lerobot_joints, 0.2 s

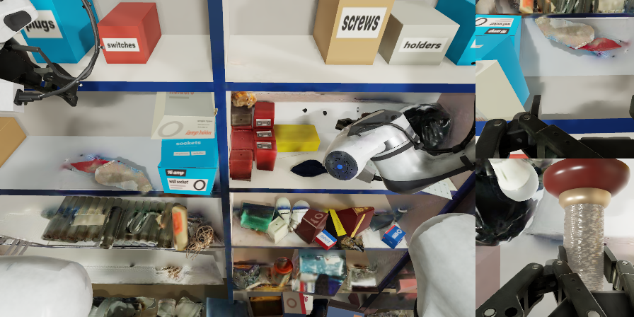R joints 106 -37 -106 -148 -146 106 137, 586 -370 512, 82 -49 -30, 52 86 0, 38. L joints 2 -63 8 -161 6 127 5, 349 365 736, 47 2 -88, 0 100 2, 88. Camera -110 -2 1035, 72 2 -69, 2 -100 0
{"right_j1.pos": 106.3, "right_j2.pos": -37.0, "right_j3.pos": -105.8, "right_j4.pos": -148.4, "right_j5.pos": -146.2, "right_j6.pos": 106.4, "right_j7.pos": 137.1, "right_grip.pos": 43, "left_j1.pos": 2.5, "left_j2.pos": -62.5, "left_j3.pos": 8.0, "left_j4.pos": -160.8, "left_j5.pos": 5.9, "left_j6.pos": 126.7, "left_j7.pos": 4.8, "left_grip.pos": 100}

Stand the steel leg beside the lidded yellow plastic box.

{"right_j1.pos": 115.0, "right_j2.pos": -42.8, "right_j3.pos": -112.4, "right_j4.pos": -142.4, "right_j5.pos": -148.2, "right_j6.pos": 107.8, "right_j7.pos": 134.2, "right_grip.pos": 0, "left_j1.pos": 2.5, "left_j2.pos": -62.5, "left_j3.pos": 8.0, "left_j4.pos": -160.8, "left_j5.pos": 5.9, "left_j6.pos": 126.7, "left_j7.pos": 4.8, "left_grip.pos": 100}
